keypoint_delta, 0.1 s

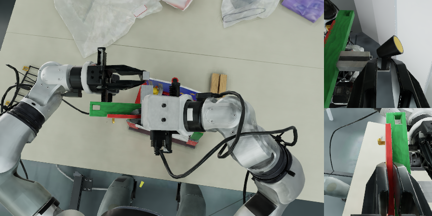R -46 493 107, -87 48 10, 2 -16 99, 6. L -44 510 188, 99 -16 -5, 2 -15 99, 13. Camera 837, 0 97 24, 100 0 0

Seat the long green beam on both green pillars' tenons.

R500500500501499506500501494 L500505493501507487502503513
